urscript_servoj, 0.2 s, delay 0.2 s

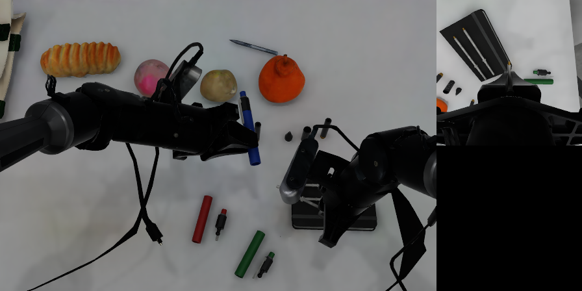R joints 25 102 -47 17 36 -49, 244 -139 106, 3 17 -99, -90 44 5, 3. L joints -26 112 -62 -83 42 34, 323 -14 190, 10 -82 -56, -3 56 -83, 14. Camera -1 6 841, 44 2 -90, 0 -100 -3
servoj([0.4374, 1.7879, -0.8190, 0.2889, 0.6338, -0.8619]) # right
rq_move(247) # right
servoj([-0.4523, 1.9510, -1.0850, -1.4453, 0.7345, 0.5933]) # left
rq_move(219) # left

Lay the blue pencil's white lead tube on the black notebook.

servoj([0.3660, 1.9075, -0.8664, 0.0818, 0.6449, -1.1067]) # right
rq_move(255) # right
rq_move(255) # left
